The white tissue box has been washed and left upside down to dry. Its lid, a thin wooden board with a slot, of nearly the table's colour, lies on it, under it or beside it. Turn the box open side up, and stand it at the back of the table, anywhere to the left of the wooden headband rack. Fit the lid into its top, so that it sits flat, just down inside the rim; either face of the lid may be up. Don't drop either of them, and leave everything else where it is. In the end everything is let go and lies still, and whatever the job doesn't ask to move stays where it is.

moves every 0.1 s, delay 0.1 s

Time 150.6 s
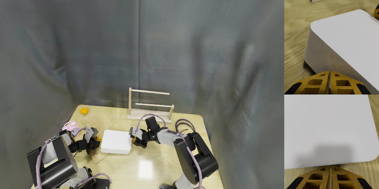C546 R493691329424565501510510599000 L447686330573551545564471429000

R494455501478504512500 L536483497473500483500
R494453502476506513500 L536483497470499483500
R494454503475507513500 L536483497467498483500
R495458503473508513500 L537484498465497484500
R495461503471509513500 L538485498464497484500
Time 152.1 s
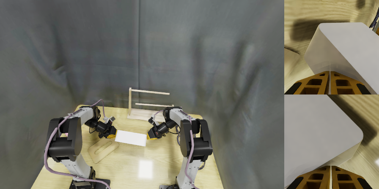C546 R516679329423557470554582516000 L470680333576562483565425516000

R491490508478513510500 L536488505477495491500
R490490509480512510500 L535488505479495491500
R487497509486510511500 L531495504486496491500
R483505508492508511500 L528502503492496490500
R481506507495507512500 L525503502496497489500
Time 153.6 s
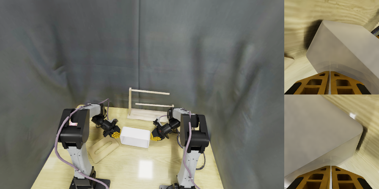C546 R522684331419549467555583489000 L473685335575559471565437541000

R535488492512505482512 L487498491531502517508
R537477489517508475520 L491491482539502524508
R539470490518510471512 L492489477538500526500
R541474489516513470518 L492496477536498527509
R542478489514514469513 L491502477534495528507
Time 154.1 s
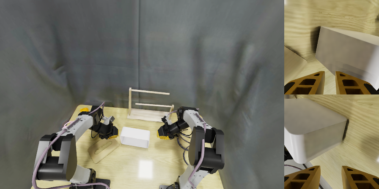C546 R534674330431571489571570503028 L470680333563577507577436506013

R545475491515516468524 L493505481534493528511
R547470494517517467518 L494507485536491528508
R551464498518518466528 L496510490537489529512
R554458502520519465521 L495511495539486529509
R556451507523519464530 L493509501541482528513
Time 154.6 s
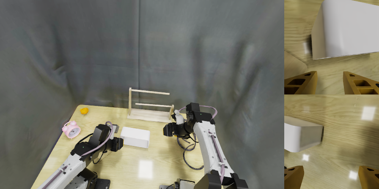C546 R547659328463590522593537505069 L476677324546573550589464471031

R557445508525520463520 L487507505545479528509
R543463505516515473509 L478502510534478520500
R529482502507511483500 L471498513523479514500
R518498500500508490500 L472495513515482508500
R512500501499506494500 L481496509510488505500
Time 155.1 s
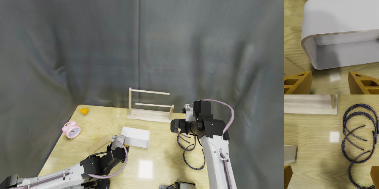C546 R560643330497588547600505496094 L479679322527556579596495471042

R510500501499505496500 L486500505506492504500
R509499501499504496500 L489503503504495504500
R507499501500503497500 L491503502504496503500
R505500501 L493502502503497503500
R502500501 L495501501502498502500
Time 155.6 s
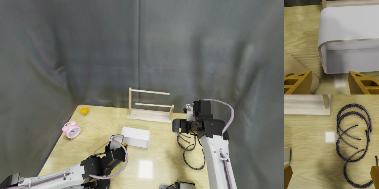C546 R563643330503588547600501492094 L476679324520552583597499477042

L497500501
hold
hold
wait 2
L500507513500498500500
L500513527500496500500
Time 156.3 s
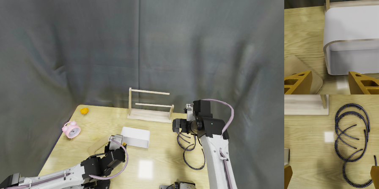C546 R563643330504588547600500491094 L475679324518551584598501479042

L498520527498497504500
L499524521495502506494
L502520518496504505494
L504513513497505504485
L504510507496505504488
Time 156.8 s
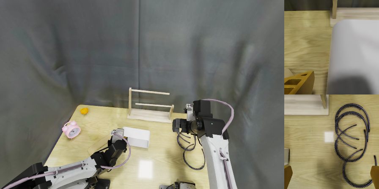C546 R563643330504588547600500491094 L475684336512548587599499486033

L503504503497504502470
L504500502499503500475
L503499502500502500493
L503499502499502500494
L503499502499502500494
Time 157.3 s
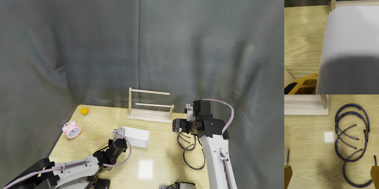C546 R563643330504588547600500491094 L475686337513551585599501484007

L503493502
L503486501
L503473502
L505462504
L506465506503501498494
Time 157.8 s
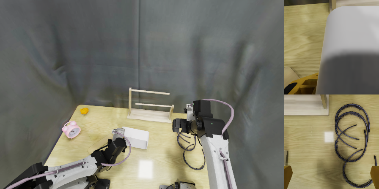C546 R563643330504588547600500491094 L474685336512554583599503484007

L509470508505501495494
L508477508505500494494
L507481507504500495494
L506482507504499495494
L506481507504499495494
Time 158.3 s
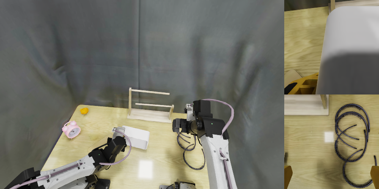C546 R563643330504588547600500491094 L475681335513555583598505481007

L505484506503499495494
L503488504502499496494
L501496501
hold
hold
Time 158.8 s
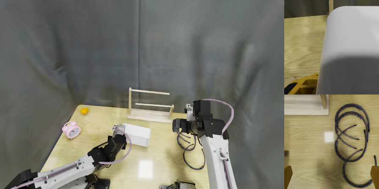C546 R563643330504588547600500491094 L476677337514551585598502482007

hold
L487499498489488494494
L474497496478476489494
L468492498474466482494
L471488500475461476494
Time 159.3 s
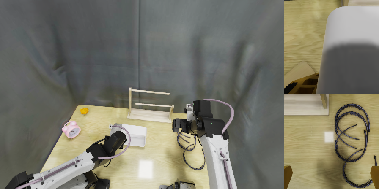C546 R563643330504588547600500491094 L470678335504564577600503492007

L472493499473460476494
L473497496472461476494
L474499495471462477494
L476499494470463477494
L479501498471464477494
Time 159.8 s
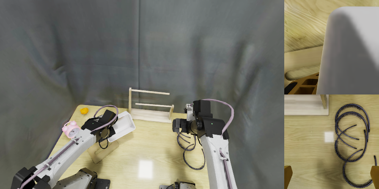C546 R563643330504588547600500491094 L452673334485593535583492555007

L482503501472465476494
L492509512476467473494
L501514522480468471494
L513521534485469468494
L520524540488469466494
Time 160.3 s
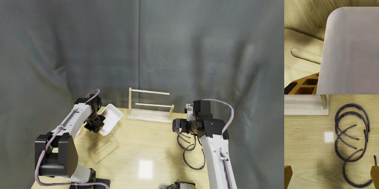C546 R563643330504588547600500491094 L442673338502600499547500588007

L524527540489471467494
L526527540491473469494
L525528530494480476494
L522530520496487482494
L517524507496493488494
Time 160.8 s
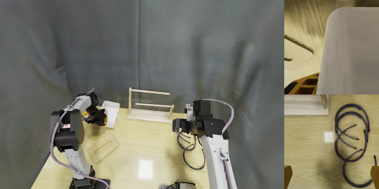C546 R563643330504588547600500491094 L448686356538592495509502600007

L513522498495497492494
L510516492495499494494
L509514490495501495494
L509513488495501495494
L509513488495502495494
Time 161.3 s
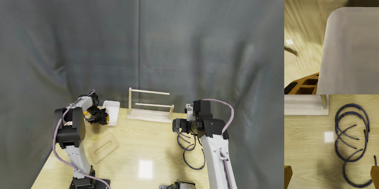C546 R563643330504588547600500491094 L449689360543590498504501600007

L508512487495502495494
L508513487495502496494
L507511489496502497494
L505506493498502498494
L502505494498502499494
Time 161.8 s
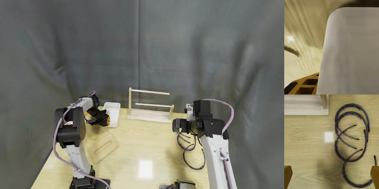C546 R563643330504588547600500491094 L451691358546589496503503600007

L501504495
L500504497
L499503497
L498503498
L498503498
L498503498
L498503498
L498503498
L499502499
L499502499
L499502499
L498502499499500501518
L498502499499500501518
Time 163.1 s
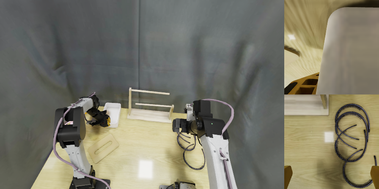C546 R563643330504588547600500491094 L451691358547588495505504600009

L499500500500500501513
L501493504
L502492505503499499500
L502492505503499499500
L498484505503499499500
L493476505503499499500
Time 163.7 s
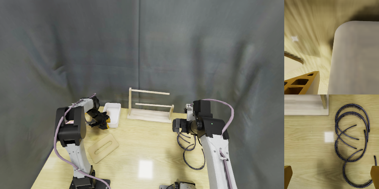C546 R563643330504588547600500491094 L450694356545589491505507600024

L487463507503499499510
L480452512506500499510
L483457505510520505511
L490466494512541510507
L494478486516556512509
